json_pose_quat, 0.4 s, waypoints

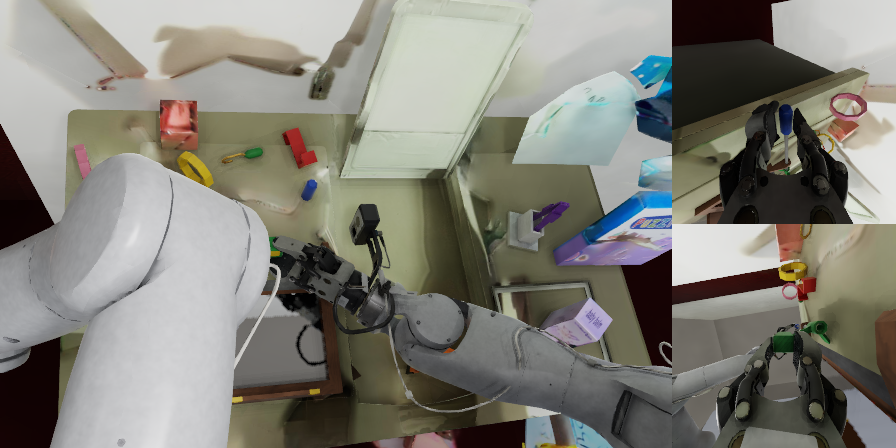R 428 55 76, 57 82 -10, -15 -2 -99, 28. L 431 367 22, 50 -4 -86, 86 3 50, 18. Camera 157 193 866, 35 -26 -90, -10 -97 24
{"right": {"position": [0.428, 0.055, 0.076], "rotation": [0.649, -0.695, 0.263, -0.163], "gripper": 0.028}, "left": {"position": [0.431, 0.367, 0.022], "rotation": [0.201, 0.676, 0.690, 0.167], "gripper": 0.018}}

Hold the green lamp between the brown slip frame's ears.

{"right": {"position": [0.429, 0.054, 0.076], "rotation": [0.649, -0.695, 0.264, -0.163], "gripper": 0.000}, "left": {"position": [0.432, 0.339, 0.022], "rotation": [0.202, 0.679, 0.686, 0.166], "gripper": 0.000}}
